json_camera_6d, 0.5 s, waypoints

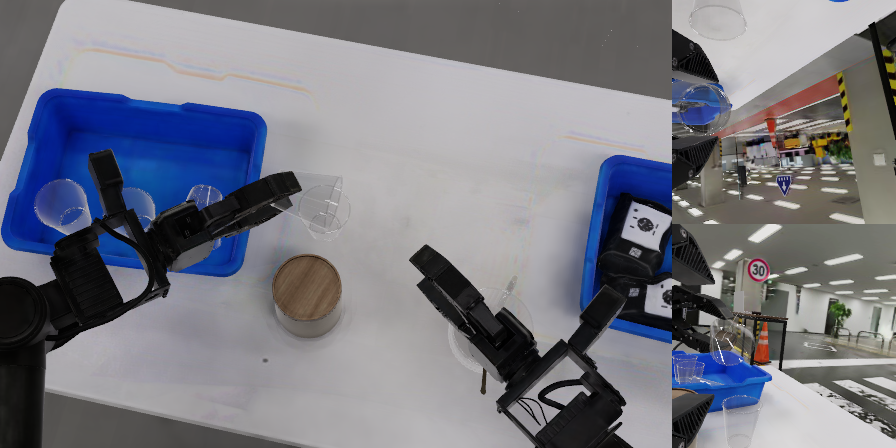R 91 42 984, -65 -67 37, 17 34 92, 93. L -59 -38 1025, 85 -40 36, 24 -31 -92, 49. Camera 1138, 0 -35 -94
{"right": {"position": [0.091, 0.042, 0.984], "rotation": [0.742, -0.661, 0.112, 0.168, 0.344, 0.924], "gripper": 0.093}, "left": {"position": [-0.059, -0.038, 1.025], "rotation": [-0.475, -0.864, 0.167, 0.241, -0.310, -0.920], "gripper": 0.049}}

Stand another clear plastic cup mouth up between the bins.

{"right": {"position": [0.053, -0.005, 1.009], "rotation": [0.789, -0.576, 0.215, 0.003, 0.354, 0.935], "gripper": 0.090}, "left": {"position": [-0.006, -0.019, 1.011], "rotation": [-0.468, -0.828, 0.309, 0.000, -0.350, -0.937], "gripper": 0.041}}
